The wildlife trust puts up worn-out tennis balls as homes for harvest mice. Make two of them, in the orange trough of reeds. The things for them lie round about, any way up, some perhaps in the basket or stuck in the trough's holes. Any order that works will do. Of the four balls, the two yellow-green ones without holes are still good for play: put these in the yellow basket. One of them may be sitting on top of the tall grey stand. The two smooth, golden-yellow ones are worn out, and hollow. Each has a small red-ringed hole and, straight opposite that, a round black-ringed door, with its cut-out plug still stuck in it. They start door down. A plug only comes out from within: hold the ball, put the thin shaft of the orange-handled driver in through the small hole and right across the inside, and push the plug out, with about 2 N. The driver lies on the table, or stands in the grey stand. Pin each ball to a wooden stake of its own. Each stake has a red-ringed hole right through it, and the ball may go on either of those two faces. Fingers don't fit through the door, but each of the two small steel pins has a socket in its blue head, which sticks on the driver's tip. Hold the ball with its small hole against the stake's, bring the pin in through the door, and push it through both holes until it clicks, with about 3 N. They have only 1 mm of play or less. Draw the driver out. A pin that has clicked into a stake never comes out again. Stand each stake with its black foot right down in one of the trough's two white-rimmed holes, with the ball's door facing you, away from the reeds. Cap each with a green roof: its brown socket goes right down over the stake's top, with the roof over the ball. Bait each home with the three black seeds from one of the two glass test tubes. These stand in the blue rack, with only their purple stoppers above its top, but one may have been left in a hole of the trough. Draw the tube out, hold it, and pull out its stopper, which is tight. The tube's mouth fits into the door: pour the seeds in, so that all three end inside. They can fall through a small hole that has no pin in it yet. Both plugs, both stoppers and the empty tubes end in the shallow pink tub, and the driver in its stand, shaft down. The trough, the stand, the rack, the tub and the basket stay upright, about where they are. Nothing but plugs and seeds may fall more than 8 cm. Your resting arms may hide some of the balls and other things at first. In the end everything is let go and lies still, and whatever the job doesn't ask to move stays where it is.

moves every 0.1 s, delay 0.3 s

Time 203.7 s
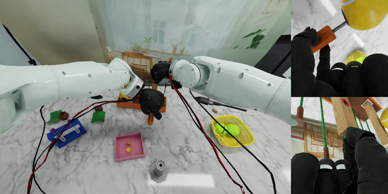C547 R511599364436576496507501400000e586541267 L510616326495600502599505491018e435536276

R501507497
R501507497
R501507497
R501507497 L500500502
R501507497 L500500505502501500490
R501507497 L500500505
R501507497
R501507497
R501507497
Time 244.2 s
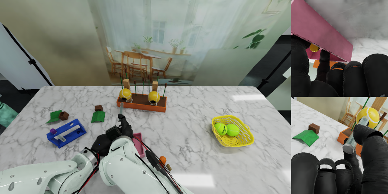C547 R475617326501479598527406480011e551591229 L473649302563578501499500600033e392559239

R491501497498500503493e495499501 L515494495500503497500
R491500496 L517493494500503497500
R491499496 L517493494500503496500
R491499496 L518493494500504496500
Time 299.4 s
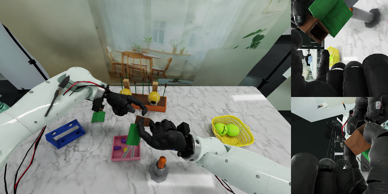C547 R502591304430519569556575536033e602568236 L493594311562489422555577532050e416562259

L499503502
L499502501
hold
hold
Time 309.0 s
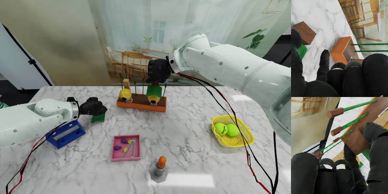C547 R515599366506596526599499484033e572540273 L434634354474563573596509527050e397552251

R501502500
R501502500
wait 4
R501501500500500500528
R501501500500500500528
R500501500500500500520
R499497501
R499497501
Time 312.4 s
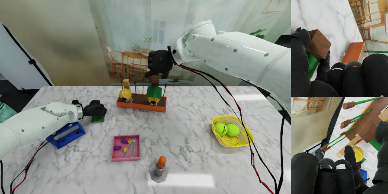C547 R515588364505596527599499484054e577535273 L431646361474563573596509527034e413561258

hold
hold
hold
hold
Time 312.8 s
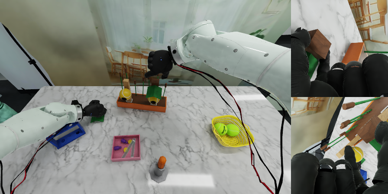C547 R515588364505596527599499484054e577535273 L431646360474563573596509527034e412561258

L501485500
L501470500
L507453502503502502490
L514446502506504504490
L525446501508505504490
L530449501508505504490
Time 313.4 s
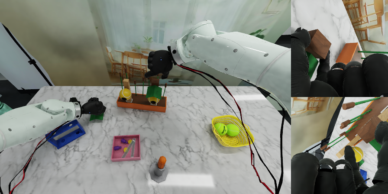C547 R515588364505596527599499484054e577535273 L431639360473563573596509527034e405556256

L536453500507506504490
L537454502507505504490
L538456502508505505490
L540456501508505505490
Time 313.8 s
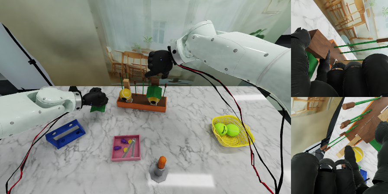C547 R515588364505596527599499484054e577535273 L441619361474553581597513522034e396546253

L541458501507505504490
L542458501508505504490
L545461502508505504490
L546465502507505504490
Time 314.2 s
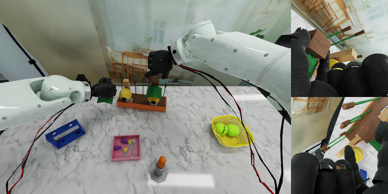C547 R515588364505596527599499484054e577535273 L456602362476543587597518518034e395541254

L536479503505504503490
L524491504504503502490e511505508
L514499504502501502490e509507506
L511502503501501501490
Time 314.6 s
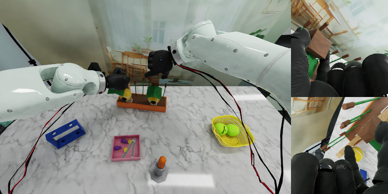C547 R515588364505596527599499484054e577535273 L473588362479532592596522514034e399538259

L507501502
L502503503
L500506503
L500508503
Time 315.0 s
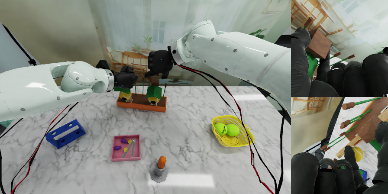C547 R515588364505596527599499484054e577535273 L479586364481529594596524512034e402539261

L500509503
L500508504
L500506502
L500503501
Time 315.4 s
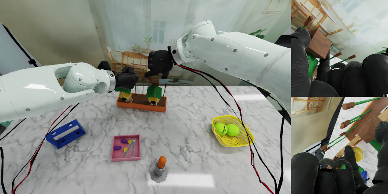C547 R515588364505596527599499484054e577535273 L480588365481528594596524513034e403540262

hold
hold
hold
hold
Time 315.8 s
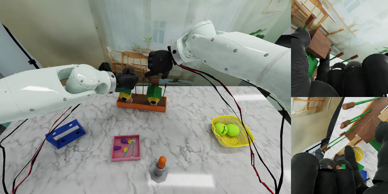C547 R515588364505596527599499484054e577535273 L480590365481528594596524513034e404541262

L499502499
L498503499
L499506499
L499507500
L499505500
L499503502
L499503504
L498503505
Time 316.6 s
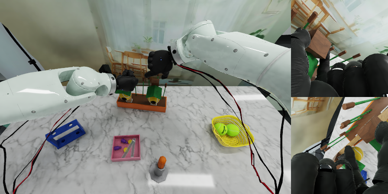C547 R515588364505596527599499484054e577535273 L480592365481528594596524512034e405541262

L498502505
L496500505
L495498504500499500490
L494497504
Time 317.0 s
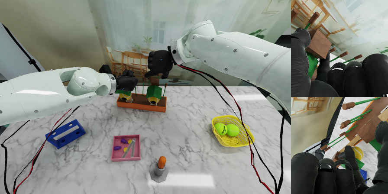C547 R515588364505596527599499484054e577535273 L479593367481528594596524512034e405542263

L495498504497499498490
L496499505494500496490
L497499505493500496490
L497499505493500496490
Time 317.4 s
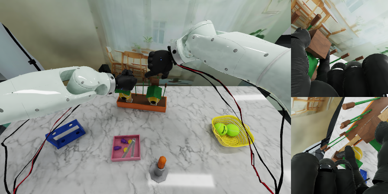C547 R515588364505596527599499484054e577535273 L478593368481530594596524512034e406542263

L497499505493500496490
L497500505493500496490
L498501505493501496490
L497501504493501496490
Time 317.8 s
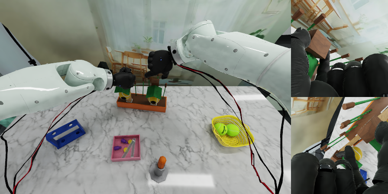C547 R515588364505596527599499484054e577535273 L477594369484541590598519509034e407541264

L497502504492500496490
L497502504492500496490
L499502502493501496490
L500502499494501496490
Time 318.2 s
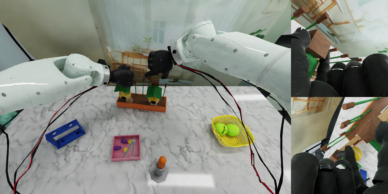C547 R515588364505596527599499484054e577535273 L477595370488551585599513505034e409541265

L501502498495501497490
L501504499
L501506500
L501505500
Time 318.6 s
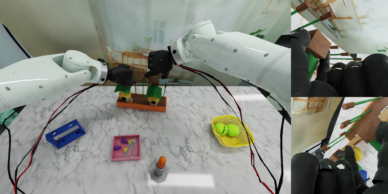C547 R515588364505596527599499484054e577535273 L477596370493560580600508502034e411541267

L500504500
L500505500
L500504500
L500503500
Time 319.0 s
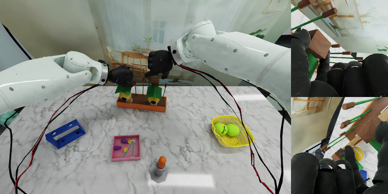C547 R515588364505596527599499484054e577535273 L477598370494561579600507502034e412541267

L499503500
L499503499
L498503499
L499503499
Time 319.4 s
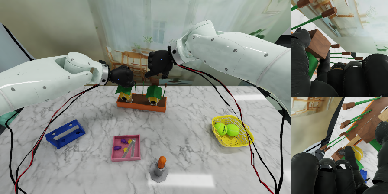C547 R515588364505596527599499484054e577535273 L478598370494561579600507502034e412542267

L499503499
L499502499
L499502499500500501525
L499502499500500501525
L499502499500500500518
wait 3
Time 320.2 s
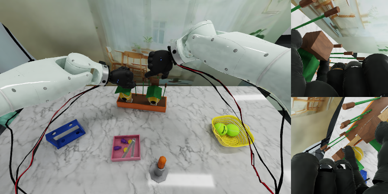C547 R515588364505596527599499484054e577535273 L477599370494561579600508502051e412542267

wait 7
R508498496 L499487492
R517496492 L498474484
R514497494 L499479490
R513497493 L490484488
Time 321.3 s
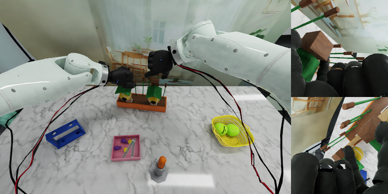C547 R515588364505596527599499484054e578534272 L477598369494561579600507502052e411542266

R517496490 L480487482
R522496491e521490491 L475484481
R514497494e513489494 L484489487
R512498495 L486493490
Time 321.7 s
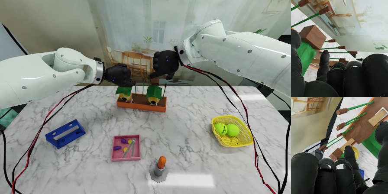C547 R521587361505596527599499484054e584534270 L474591363494561579600507502052e404539262

R512498494 L485495490
R512497494 L484496492
R509497495 L488497493
R507498496 L491497494
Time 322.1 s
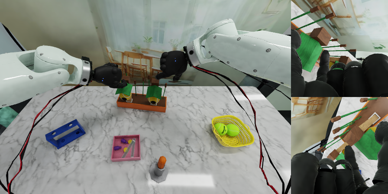C547 R527586358505596527599499484054e590531267 L467587358494561579600507502052e396536257

R506499497 L492497496
R506499497e504491498 L493497497
R505499497e504490498 L494498497
R507499498 L494498496
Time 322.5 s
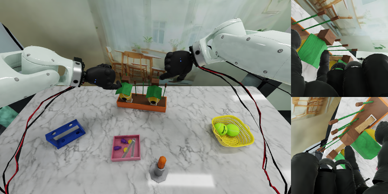C547 R531585357505596527599499484054e593530265 L462586355494561579600507502052e392535253

R506499498 L494498496
R504499498 L496498498
hold
hold
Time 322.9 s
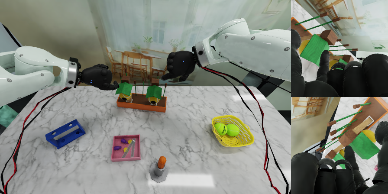C547 R533585356505596527599499484054e595528265 L460586353494561579600507502052e390535251

hold
hold
hold
hold
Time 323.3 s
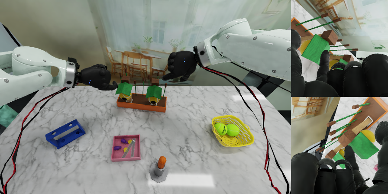C547 R533585355505596527599499484054e595528264 L459586353494561579600507502052e390535250

hold
hold
hold
hold
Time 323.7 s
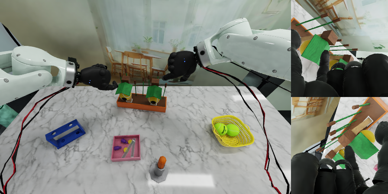C547 R533584355505596527599499484054e595528264 L459585353494561579600507502052e390535250

hold
hold
hold
hold
